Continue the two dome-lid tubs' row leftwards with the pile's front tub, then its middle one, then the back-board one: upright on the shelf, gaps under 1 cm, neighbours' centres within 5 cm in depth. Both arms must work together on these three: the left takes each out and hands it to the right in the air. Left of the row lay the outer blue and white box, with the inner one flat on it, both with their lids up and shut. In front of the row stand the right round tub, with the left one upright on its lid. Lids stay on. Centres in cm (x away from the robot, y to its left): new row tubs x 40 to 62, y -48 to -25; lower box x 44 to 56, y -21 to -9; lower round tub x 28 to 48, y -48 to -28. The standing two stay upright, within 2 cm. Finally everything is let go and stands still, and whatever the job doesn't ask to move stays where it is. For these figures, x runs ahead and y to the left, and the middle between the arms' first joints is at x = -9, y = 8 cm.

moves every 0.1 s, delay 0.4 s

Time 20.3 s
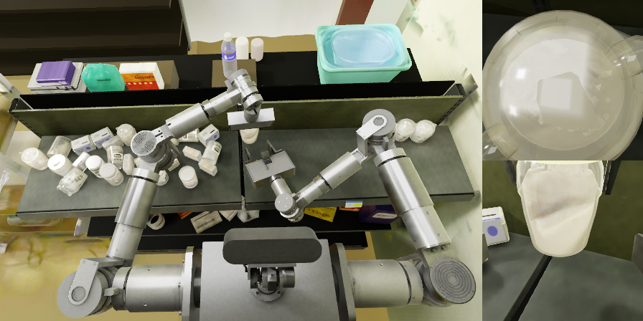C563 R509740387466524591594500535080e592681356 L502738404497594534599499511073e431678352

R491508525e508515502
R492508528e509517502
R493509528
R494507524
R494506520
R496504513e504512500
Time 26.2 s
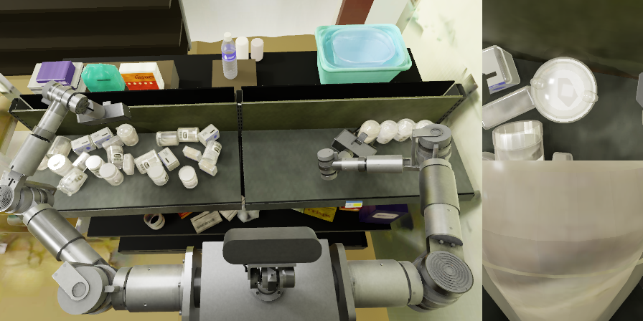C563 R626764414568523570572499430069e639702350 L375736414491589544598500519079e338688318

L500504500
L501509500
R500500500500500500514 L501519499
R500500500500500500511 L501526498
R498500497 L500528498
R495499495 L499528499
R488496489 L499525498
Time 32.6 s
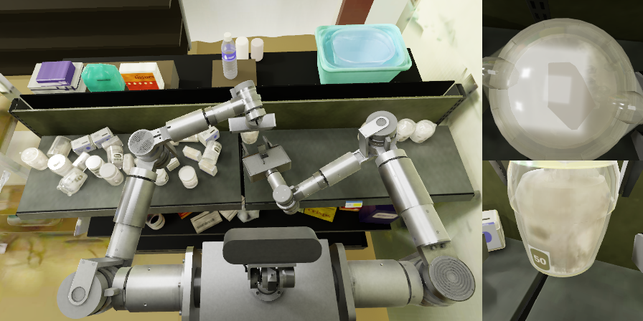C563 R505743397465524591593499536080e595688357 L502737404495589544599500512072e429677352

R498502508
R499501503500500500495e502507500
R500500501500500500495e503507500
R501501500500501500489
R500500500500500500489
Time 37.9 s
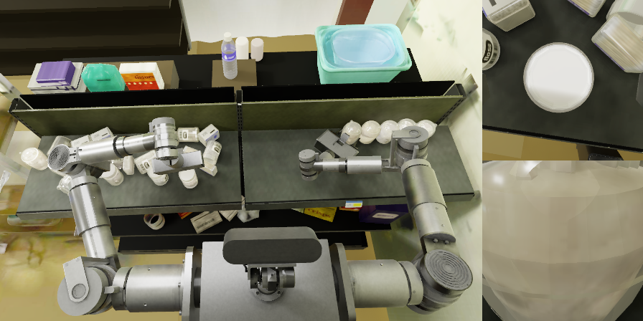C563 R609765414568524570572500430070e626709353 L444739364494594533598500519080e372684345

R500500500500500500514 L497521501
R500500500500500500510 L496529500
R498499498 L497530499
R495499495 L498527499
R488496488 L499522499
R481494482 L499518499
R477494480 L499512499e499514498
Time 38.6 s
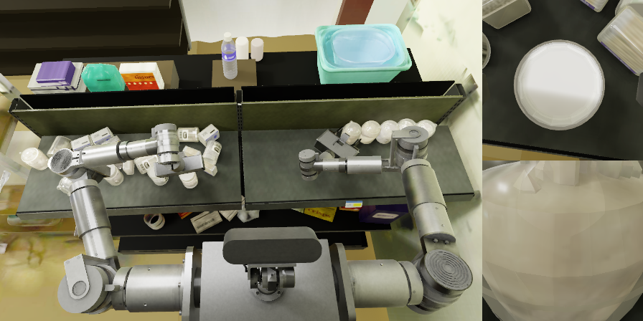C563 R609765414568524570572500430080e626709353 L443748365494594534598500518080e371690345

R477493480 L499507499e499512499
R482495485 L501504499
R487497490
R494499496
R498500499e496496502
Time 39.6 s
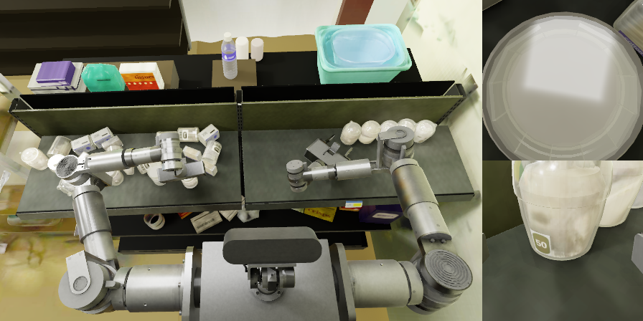C563 R597762402567525570572499431080e617710354 L443758365494594533598500519080e370698344

L500500500500500500495
L500500500500500500495
L500500500500500500489
L500500500500500500489
L500500500500500500489
L500500500500500500489
L500500500500500500489
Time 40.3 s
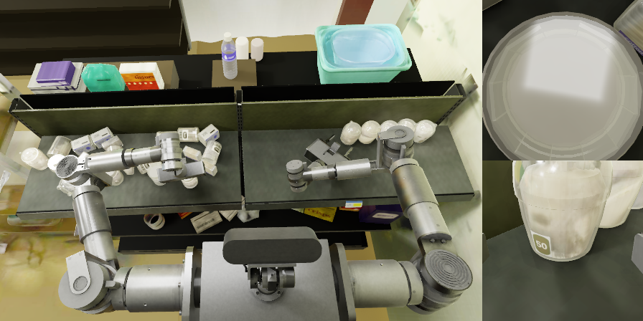C563 R597762402567524570572500431080e617710354 L443758365494594533598500519073e370698344

L500500500500500500495
L500500500500500500495
R491498499500497500500 L500493500500500500495
R482496497500493500500 L499486500500500500505
R462491495500486500500 L500470501
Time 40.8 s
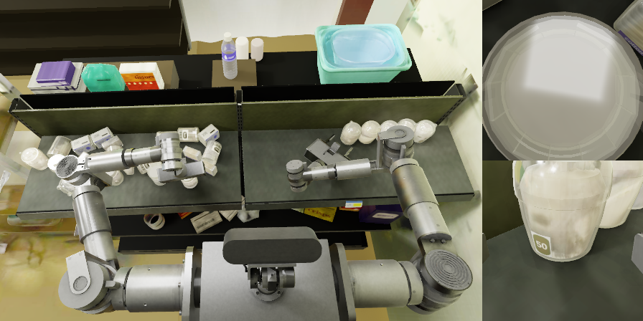C563 R597762402567524570572500431080e616709354 L443758365494594533598500519062e370697344

R447487493500481500500 L501458501
R438485491500478500500 L507457506
R435484490500476500500e470477505 L513460509
R435484490500476500500e471475504 L528475518501501499500
R435482491501477500500 L542488527501502499500
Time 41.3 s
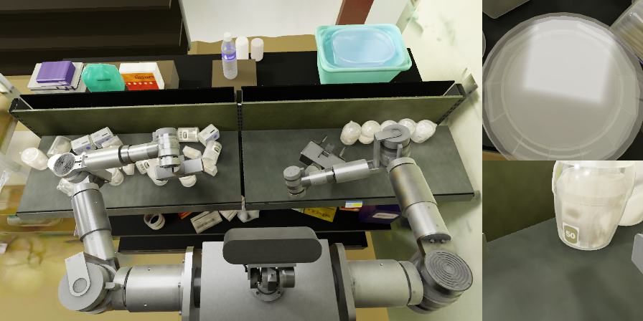C563 R583758400554525581583500444080e611706355 L442748365493594532598500520063e372692345

R436484490501477500500 L549497530501503500500
R436484490501477500500 L553500531
R436483489500477500500 L555502531500502501500
R436483489500477500500 L556502532500503501500
R439484490501477500500 L556502532
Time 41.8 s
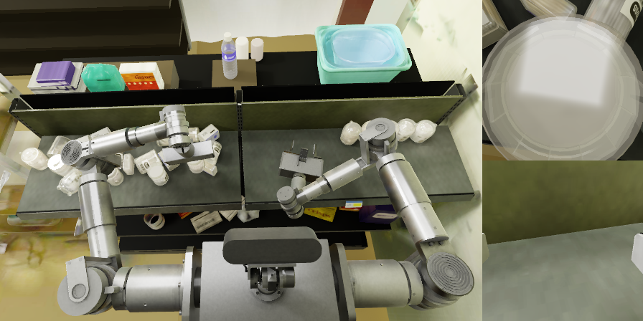C563 R552751395519525595598500481080e600697357 L455736374495594533598499518063e383683349

R442484490501478500500 L555502532500502500500
R460488493500485500500 L553502530500503500500
R476492497501492500500 L551502528
R488496499500496500500e504505501 L537501519
R497499500e506510501 L525500511500501500500
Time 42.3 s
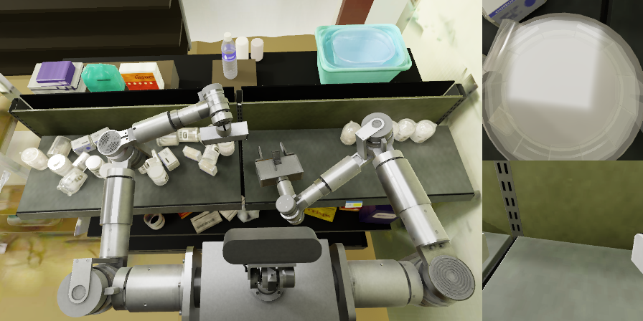C563 R515743388473525593596500528080e594688357 L485738394496594533599499513063e411679353

L513500505
L504500501
hold
hold
hold
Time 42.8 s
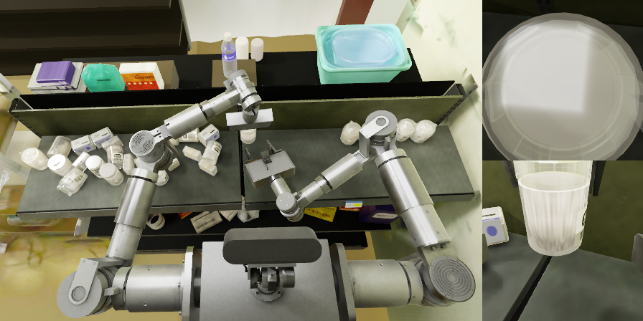C563 R509740388466524591594500535080e594685357 L501738404497594534599499511063e430678352

R498501504
R496503508
R493506517
R490508524
R491508527e505514500
R492507527e505515500
R494508523
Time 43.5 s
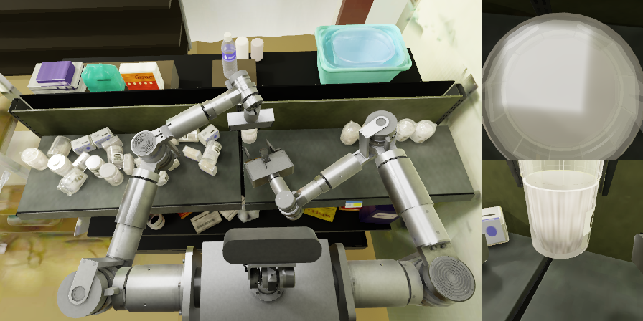C563 R507741390465524591593500536080e595686357 L502738404497594534599499511063e431678352

R495506520
R496503513
R498502507
R499501503501500500495e503509500
R500500501501500500495e503508500
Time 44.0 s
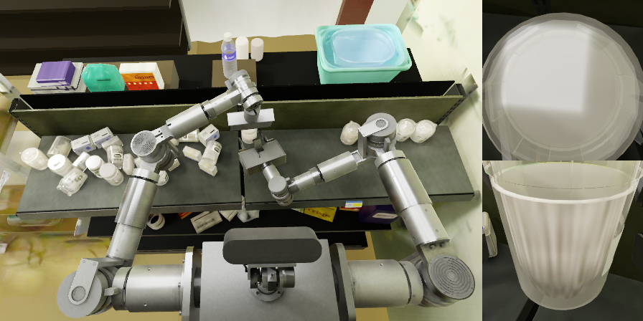C563 R502745403465524591593500536080e596691357 L502738404497594534599499511063e431678352

R501502500499500500489
R500501500499500500489
R500500500500500500489
R500500500500500500489
R500500500500500500489
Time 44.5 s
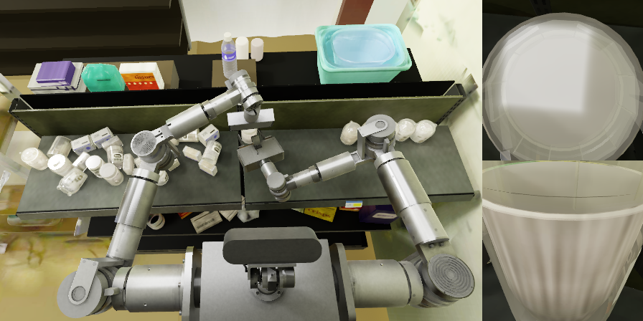C563 R501746406465524591593499536070e596693357 L502738404497594534599499511063e431678352

R500500500500500500489
R500500500500500500495
R500500500500500500495
R500500500500500500495
R500500500500500500505
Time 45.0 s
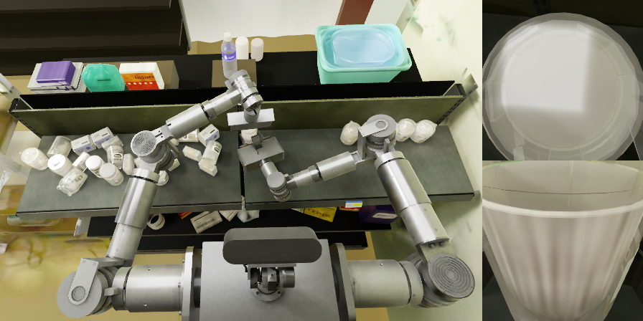C563 R501746406466524591593499536061e597693357 L502738404497594534599499511063e431678352

hold
hold
L500500500500500500518
L500500500500500500518
L500500500500500500506
hold
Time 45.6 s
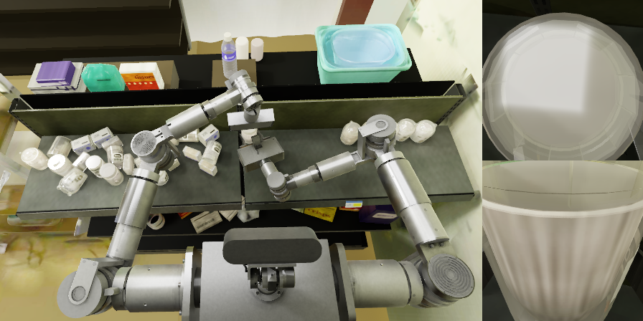C563 R501746406466524591593499536061e597693357 L502738404497594534599499511063e431678352

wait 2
R500503500 L500495500
R500506500 L500490500
R500512500 L501479500
R500517500 L501471500
R510518498500503500500e504522498 L493472498
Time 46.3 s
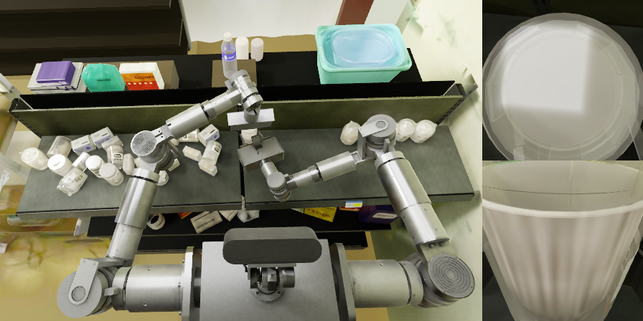C563 R501746406465524591593499536061e597694357 L502738404497594534599499511080e431677352

R519516497500506500500e507522498 L485477495
R539513494499511500500 L467489489500499500500e463489505
R554508491499515500500 L453500484e447496507
R561504491500517500500 L442506484500498500500
R563503490500517500500 L441508482
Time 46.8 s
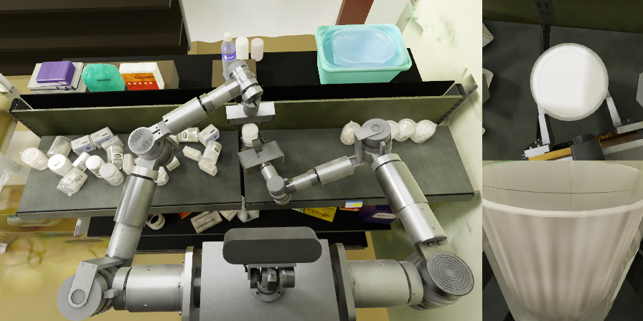C563 R503753405468523592594499534061e597699356 L500727403497594534600500510080e429672351

R565504490499517500500 L439511480500498500500
R565504490499518500500 L440511480
R566503490500518500500 L440511480500498500500
R564503491500517500500e517500499 L440511480
R566503491500518500500e519498499 L440511479500498500500
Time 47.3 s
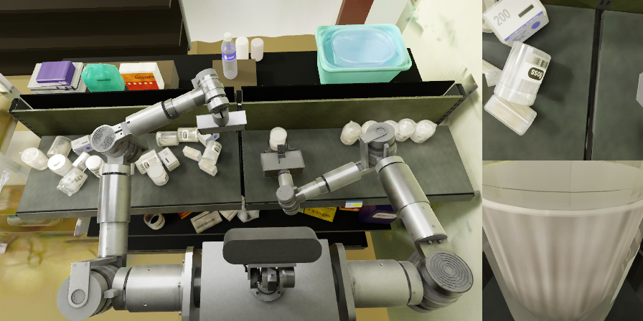C563 R537755401499524597600499501061e605706356 L473728392496594534599500512080e400673352

R564502491500518500500 L441511480500497500500
R565502490500518500500 L440511479
R565503490499518500500 L440511479500497500500
R564503491499518500500 L442511480500497500500
R561502492500517500500e525493496 L445510481
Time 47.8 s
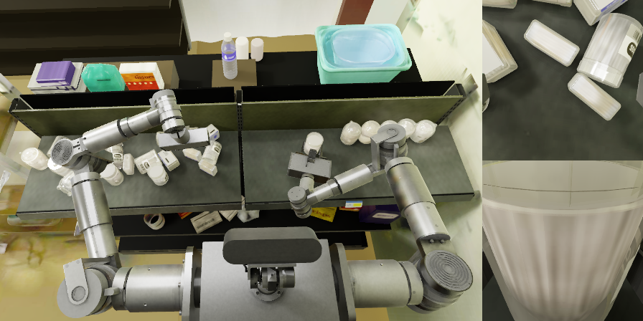C563 R572756397531523592595500468061e615708355 L443734380495594534599500515080e371680344

R560502491500516500500e525490496 L459508485499498499500
R558499493500516499500 L472505490
R550503493500514499500 L486503495
R544506494500511500500 L495501499
R528511496500506500500e512498496
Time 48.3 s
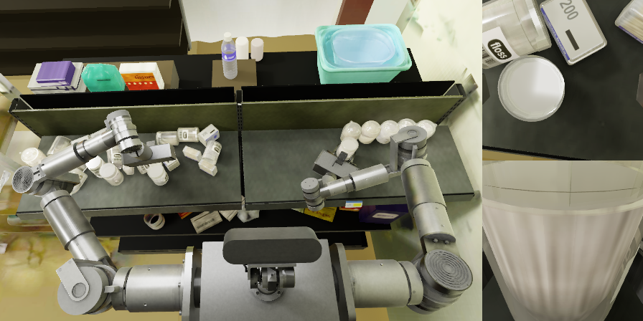C563 R602759392556525579581500442061e628708353 L417738371494594534598500518080e349687330

R516514498500503500500e503500499 Le503506503
R507512500 Le503506503
R503511500 L501501499
R501508499
R500505499
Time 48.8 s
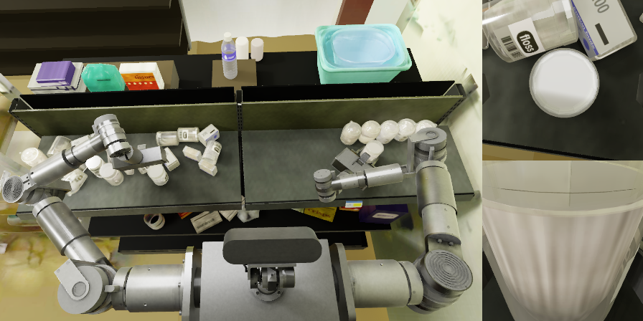C563 R623761389571524566568500427061e638707350 L412739369494594534598499519080e343689325

hold
hold
hold
hold
R500500500500500500514 L500506500
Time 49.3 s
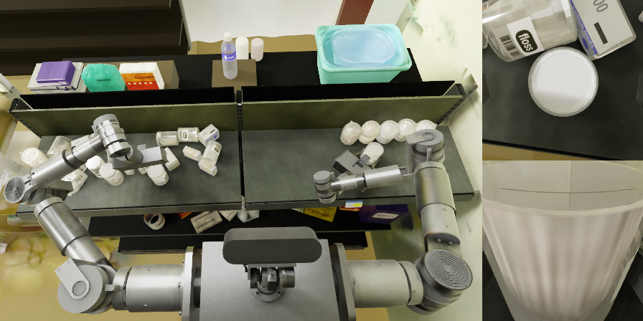C563 R625765389571524566568500427061e638708350 L412739368494594533598499519080e344690325

L500511500
R500500500500500500510 L500521499
L500529498
R498499498 L499530497
R495498496 L499527498
R487496489e484498506 L499522498
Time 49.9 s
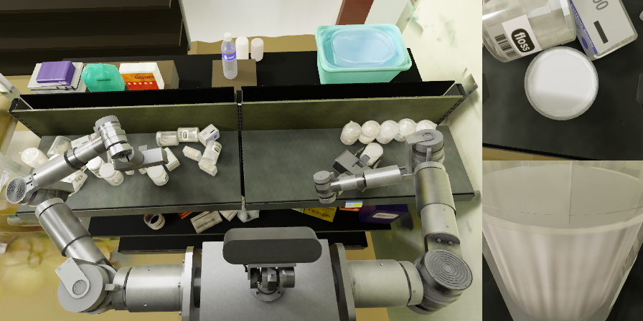C563 R625765389571524566568500427078e638709350 L413743369495594534598499518080e344693324

R481494483e477499508 L500518498e501515498
R476492482 L500512499e502513499
R475493481 L501509499
R481496486 L500504499
R487498491e481496505
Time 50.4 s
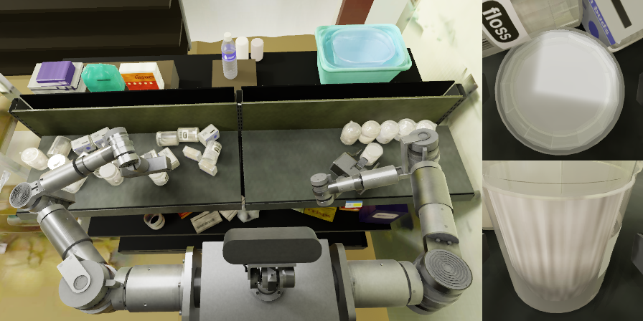C563 R621765386571525566568500427079e635709351 L413755369494594534598499518080e343699323

R494499496e487493505
R497498500
hold
hold
hold
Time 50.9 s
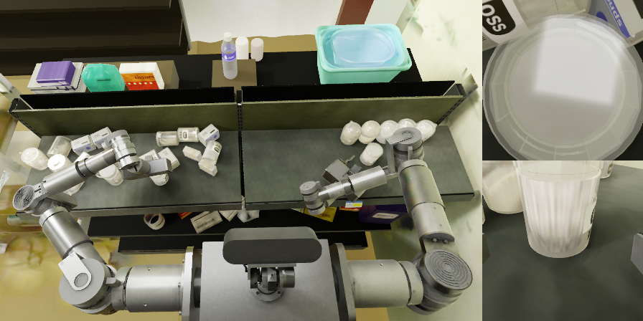C563 R612762378571525566568500427079e625710353 L412758368494594533598500519080e343702322

L500501500500500500495
L500500500500500500495
L500500500500500500489
L500500500500500500489
L500500500500500500489
L500500500500500500489
L500500500500500500489
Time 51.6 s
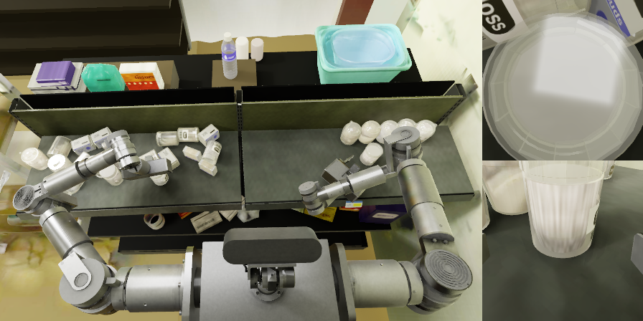C563 R612762378571525566568500427079e624709353 L412758368494594533598500519070e343702322

L500500500500500500495
L500500500500500500495
R491496502500497500500 L500493500500500500495
R481493503500494500500 L500486500500500500505
R461486504501488500500 L500470502
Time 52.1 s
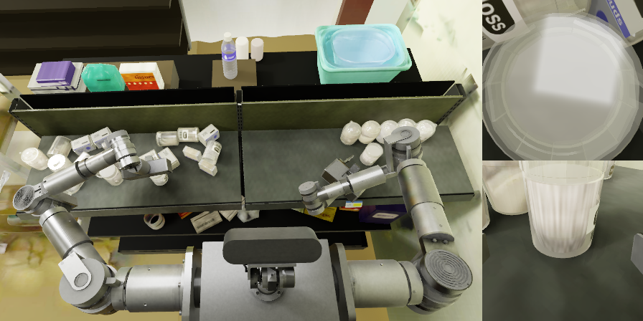C563 R612762378571525566568500427079e623709354 L412758368494594533598500519062e343701322

R446480506500482500500e456471511 L500458502
R437477507500479500500e451461510 L507456505
R433471509502478499500 L514458507
R433473508501479500500 L531469513
R434474507500479501500 L545479519501502500500
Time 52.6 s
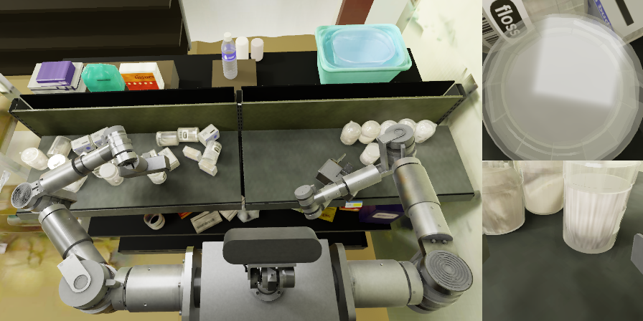C563 R598757379559526576579499439079e615704355 L412747368494594532598500519062e345697325

R433473507501478501500e467458497 L556485521501503501500
R434473507501478500500e471457495 L560488521
R434472507501478499500 L562489521500503500500e558487530
R435472507501479501500 L561489522500503500500
R435472507501480501500 L562490521
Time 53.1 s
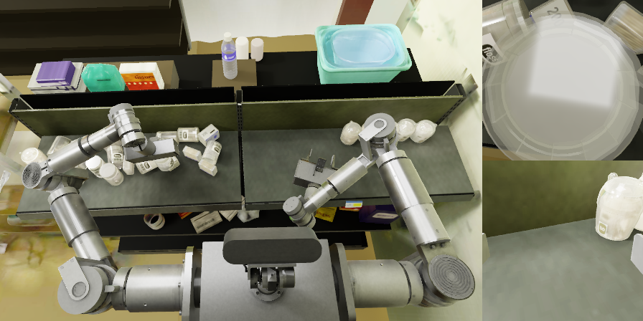C563 R563744383525526593597500474079e596686357 L429733375495594533598499518062e360686337

R436472507501480500500 L562490520500503500500
R439473506501480500500 L561490520500503500500
R443474506501481501500e510483497 L561490521
R460480506501487501500e511493500 L561489521500502500500
R476488505500493501500 L561489520501503500500
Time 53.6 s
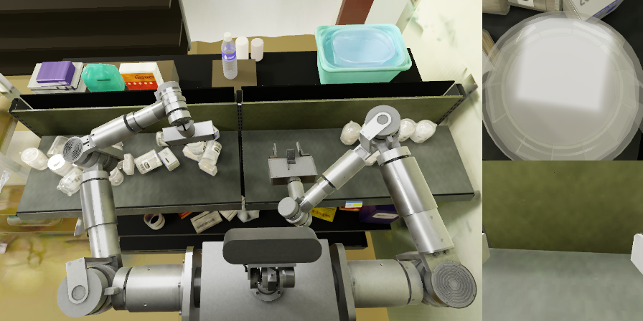C563 R528732386486526596599499514079e589668354 L459728387496594533599499515062e389679350

R488494502500496500500 L559490519
R497497501 L557491518500502501500
L541493512
Re503510503 L527496506
Re503510503 L514498502
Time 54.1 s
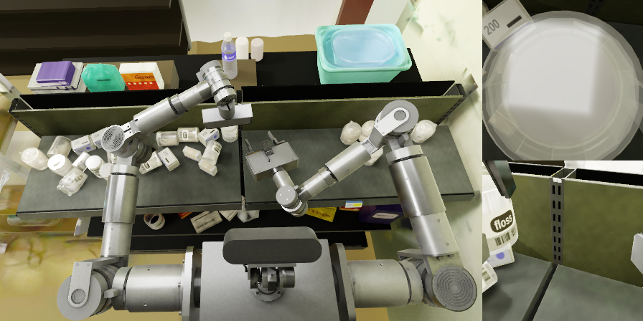C563 R509724387466525591594500535079e592662353 L487723399497594533599499512062e415672353

R501502500 L505499500
hold
hold
hold
R499502504
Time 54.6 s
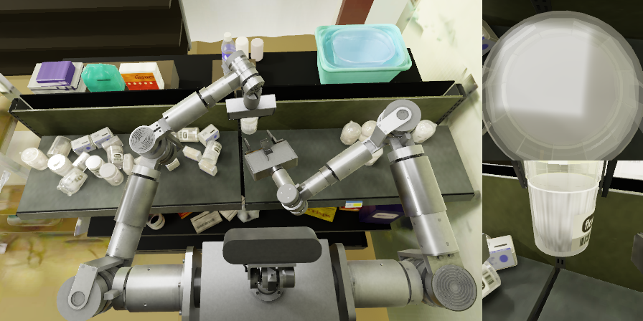C563 R508723387465524590593500536079e593663353 L502721404497594533599500511062e434668350

R498504508
R495506518
R493509525
R494509527e506517505
R493508527e506519505
R494508524
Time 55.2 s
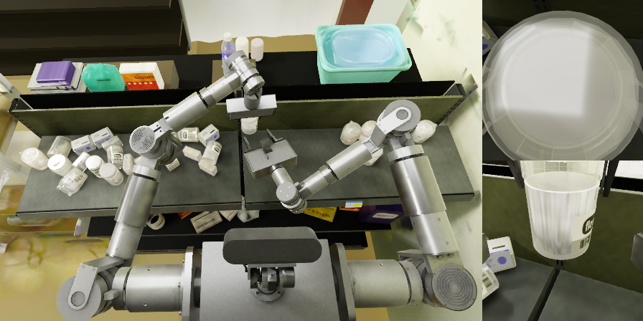C563 R507724390465524590593500536079e594664354 L502721404497594533599500511062e434668349

R495507520
R496504513
R498502507
R499501503500501500495e502509502
R500501501500500500495e502508502
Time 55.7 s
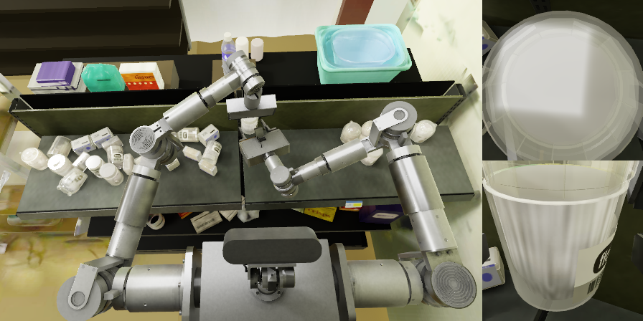C563 R503728404465524590593500536079e596670355 L502721404497594533599500511062e434668349

R500502500500500501489
R501500501500500500489
R500500500500500500489
R500499500500500500489
R499501499500500500489
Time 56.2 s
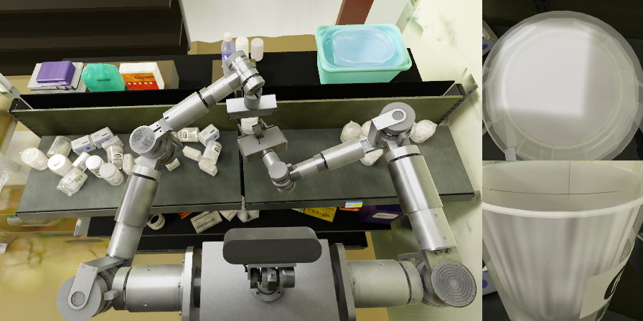C563 R502729406465524591593500536073e596673356 L502721404497594533599500511062e434668349

R500500500500500500489
R500500500500500500495
R500499501500500500495
R500501500500500500495
R501500500500500500505
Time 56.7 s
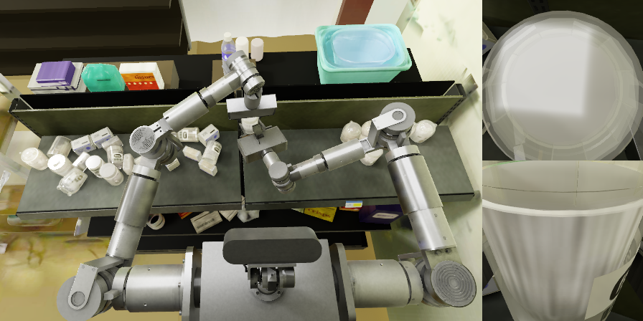C563 R502729406465524591593500536061e596673356 L502721404497594534599499511062e434668349

hold
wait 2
L500500500500500500518
L500500500500500500518
L500500500500500500506
hold
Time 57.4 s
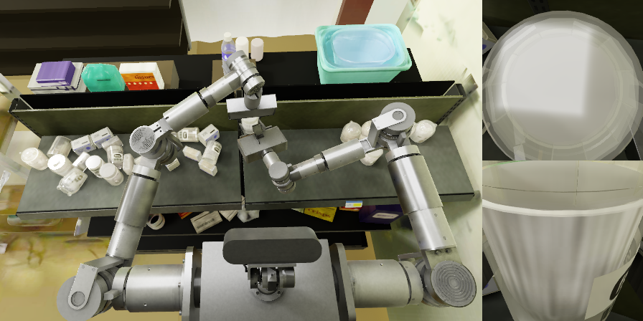C563 R502729406465524591593500536061e597673356 L502721404497594534599499511062e434668349

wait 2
R499503500 L500495500
R499506500 L500491500
R500512500 L500480500
R500517500 L500472500
R509518498500503500500e502522503 L495475502501503499495
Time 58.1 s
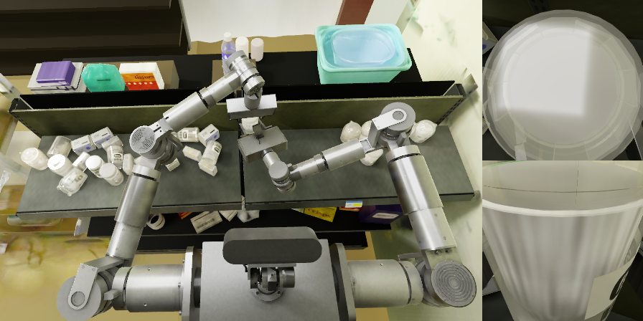C563 R502729406465524591593500536061e596674356 L502720404497594534599499511080e434667349

R517516496500505500500e505522503 L490481503502505499495
R536512493499510500500 L475500507505512500489e455498509
R552506492500514500500 L464517510507518500489e433511514
R559502491500516500500 L450528513507520499491
R563501490499517500500 L448533512507522498494
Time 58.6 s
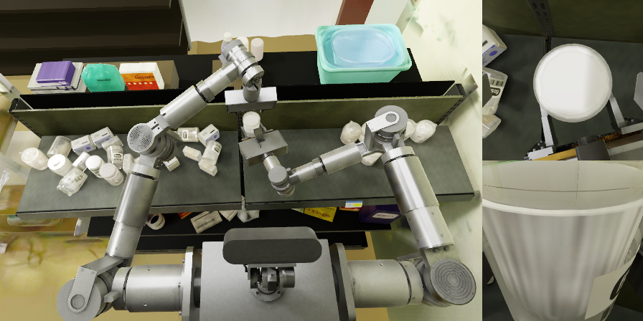C563 R505736406468524592595500533061e597679357 L501710404499594535600499507076e428664349

R562501490499517500500 L447536512506522498500
R564501491500518500500 L447537512506522497500
R562501491500517500500 L449535510505520496500
R562501490500517500500 L451535510505519496500
R563500490500518500500e516496499 L463527507503513497500
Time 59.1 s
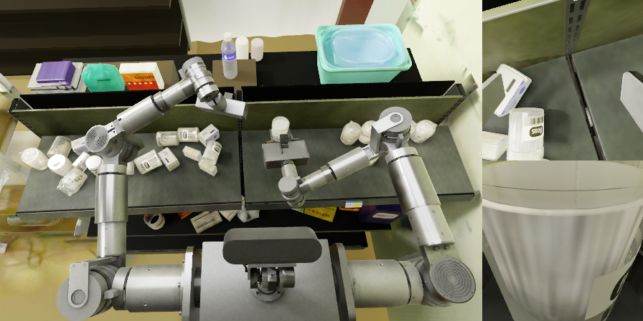C563 R534737402495524597600500506061e602683357 L482720409514588545595500469063e399673351

R565501490499518500500e518494499 L473519504501507498500
R564498492500517499500 L488508502501503499500
R565499491500518499500 L493503501
R563500491500518500500
R561501491500517500500e525490495 Le498491499
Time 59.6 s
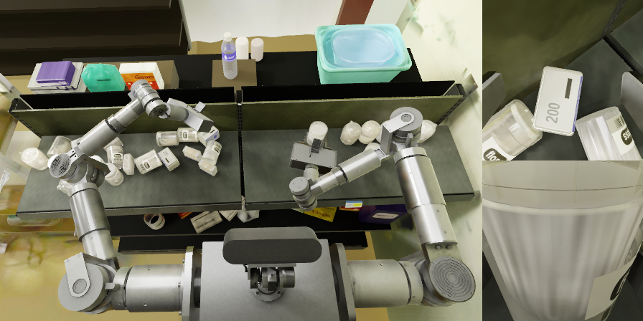C563 R568738397527525593596500472061e611685357 L461735413535582545579500438062e368693343

R559500491500516500500e524485495 Le498490499
R557497492501515499500 L499499501
R552501493500514500500
R546504493500513500500e521491493
R531508495500508500500e509492497
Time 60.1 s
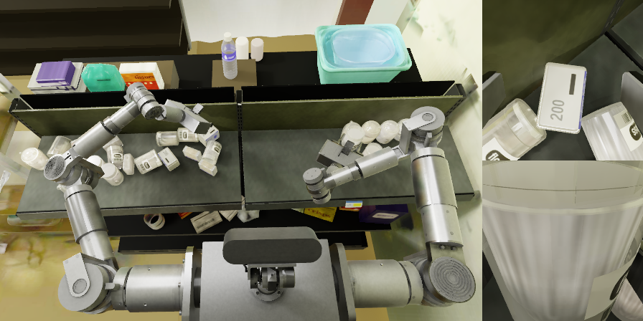C563 R601739392555525580582499443061e624683356 L459736413536582545577500437062e364693341

R517510499500503499500
R508511499 Le498490499
R503511499 Le498489499
R500508500e491496503 L498499501
R500505500e490492503
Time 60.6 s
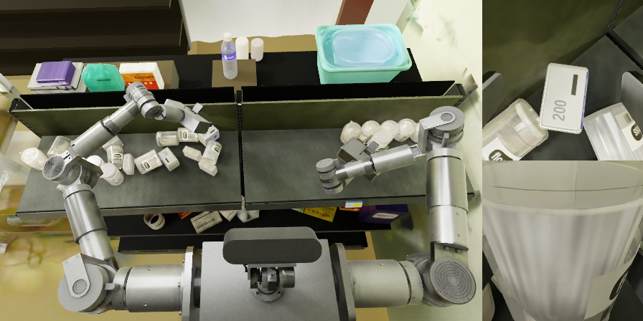C563 R623740389570524567569500428061e634680353 L459736414536582545578500437062e364692341

hold
hold
hold
hold
hold
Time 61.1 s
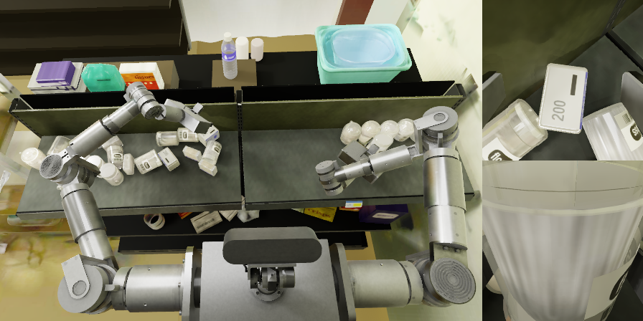C563 R625744389571524566568499427061e633680354 L459736414536582545578500437062e364690341

hold
R500500500500500500514 L499505499501501499500
L499511499502502497500
R500500500500500500509 L497522497503503496500
L496530496504504496500
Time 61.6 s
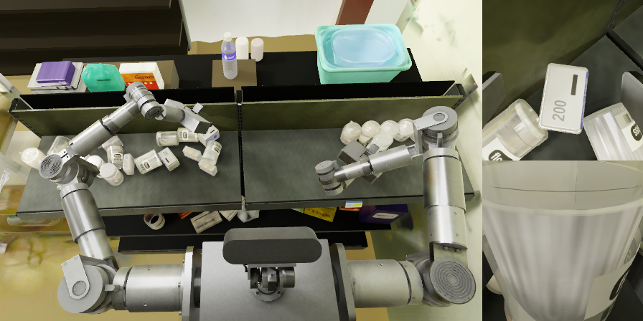C563 R625744389571524566568499427061e632680354 L459736414536582545578501437062e363689341

R497499498e490491502 L494533498502502499500
R495499495e486490503 L493533500501501501500
R486494490 L500527501
R480493484 L500526501
R476493482 L504520503
